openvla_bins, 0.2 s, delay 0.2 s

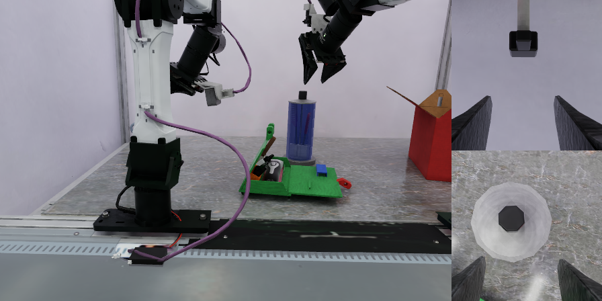R 238 -197 917, -25 39 89, 94 -10 31, 51. L -165 -138 850, -49 80 36, -25 26 -93, 43. Camera 300, 0 -96 -26

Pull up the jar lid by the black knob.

125 132 133 128 128 128 147 128 128 128 128 128 128 129
